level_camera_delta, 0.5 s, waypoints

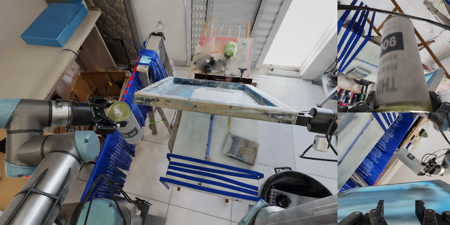R 255 530 308, -93 14 34, -32 -75 -58, 55. L -233 517 333, 69 64 33, -43 0 90, 84. Camera 775, -11 84 53, 99 13 0

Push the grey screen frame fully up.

R509481514493500502501 L500500500500500500460
